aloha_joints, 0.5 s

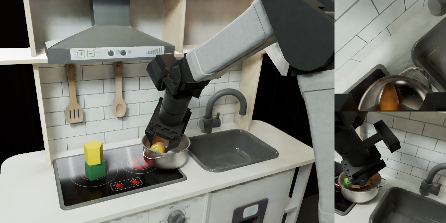R joints 11 113 76 -20 14 49, 460 80 34, 58 -14 -81, -58 -77 -28, 35. Camera -113 341 394, 83 -40 -38, -42 -91 5
[0.193, 1.965, 1.330, -0.345, 0.247, 0.849, 0.48]

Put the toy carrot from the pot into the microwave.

[0.189, 1.898, 1.275, -0.333, 0.279, 0.851, 0.00]
